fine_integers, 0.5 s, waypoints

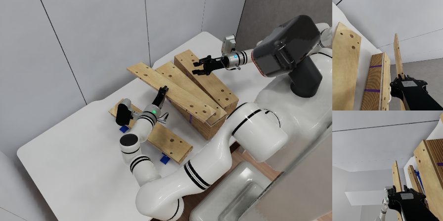R 379 -35 256, 40 92 6, -2 7 -100, 35. L 375 139 256, 46 -83 -32, 3 -34 94, 8. Camera -90 553 1032, 42 -38 -82, -67 -74 0
37871,-3500,25570,-14832,3412,-2925,3491,37492,13881,25615,18860,3526,4396,811

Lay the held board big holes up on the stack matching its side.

38368,2704,26546,-14548,3286,-2762,3117,37710,8789,27047,16388,3800,3949,0
